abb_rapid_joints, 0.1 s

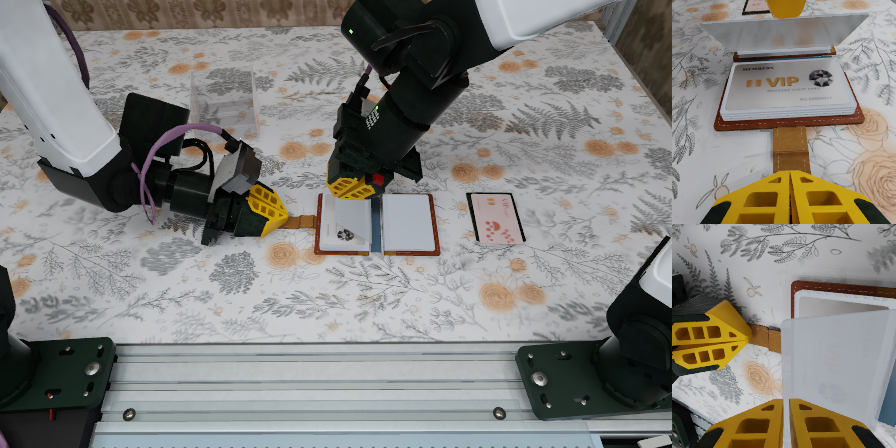R joints 39 92 51 -27 -21 48, 209 -30 71, 1 51 -86, -2 -86 -51, 3. L joints -28 114 25 43 59 45, 216 54 13, -3 -93 -37, -100 5 -4, 0. Camera -161 -33 457, 63 2 -77, 0 -100 -2
T_ROB_R: MoveAbsJ [38.6,91.6,51.4,-26.9,-20.9,48.2], vmax, fine, tool0;
T_ROB_R: g_MoveTo 2.7;
T_ROB_L: MoveAbsJ [-27.7,113.8,24.6,43.4,59.0,44.6], vmax, fine, tool0;
T_ROB_L: g_MoveTo 0.0;

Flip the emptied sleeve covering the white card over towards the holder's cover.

T_ROB_R: MoveAbsJ [29.8,85.7,38.0,-5.9,-40.4,45.1], vmax, fine, tool0;
T_ROB_R: g_MoveTo 1.5;
T_ROB_L: MoveAbsJ [-27.7,113.6,23.9,40.2,57.6,44.5], vmax, fine, tool0;
